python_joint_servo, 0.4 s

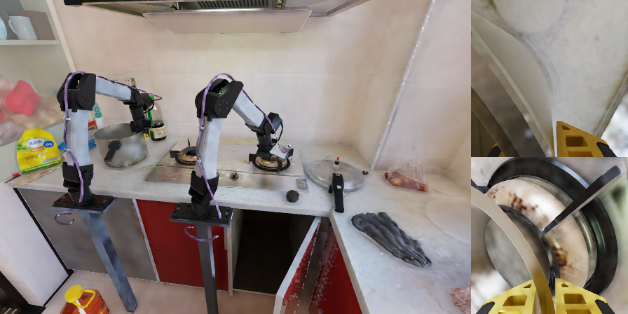R joints -36 103 61 -17 -9 78, 357 -458 66, 50 -18 -85, -78 32 -53, 8. L joints -8 110 87 -52 -9 -30, 420 197 105, 27 11 -96, 40 -92 0, 5. Camera -529 -425 542, 87 12 -48, 14 -99 0
right.servo_j([-0.633, 1.795, 1.064, -0.300, -0.153, 1.363])
right.gripper.move(0.008)
left.servo_j([-0.140, 1.926, 1.518, -0.907, -0.152, -0.524])
left.gripper.move(0.005)

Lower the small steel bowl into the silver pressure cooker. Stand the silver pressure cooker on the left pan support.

right.servo_j([-0.589, 1.640, 1.335, -0.721, -0.149, 1.335])
right.gripper.move(0.000)
left.servo_j([-0.141, 1.883, 1.549, -0.923, -0.217, -0.511])
left.gripper.move(0.000)
